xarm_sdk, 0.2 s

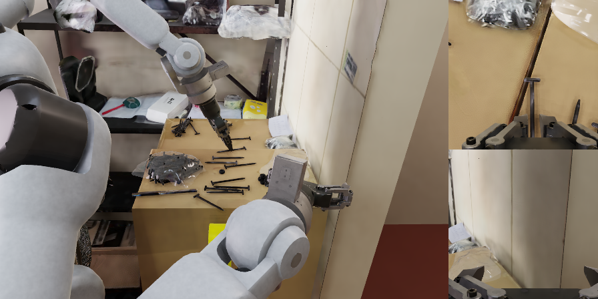R 425 -334 198, 93 28 -24, 28 -96 -1, 102. L 575 29 59, 37 -19 -91, -45 -89 0, 13. Camera -141 -630 595, 63 60 -49, 69 -72 1
right.set_servo_cartesian([425.0, -334.4, 197.5, -177.2, -75.9, 13.7])
right.set_gripper_position(850)
left.set_servo_cartesian([574.6, 29.2, 59.4, -179.9, -24.6, -26.9])
left.set_gripper_position(111)

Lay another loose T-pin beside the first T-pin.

left.set_servo_cartesian([579.4, 27.0, 53.9, -179.9, -24.8, -26.9])
left.set_gripper_position(96)
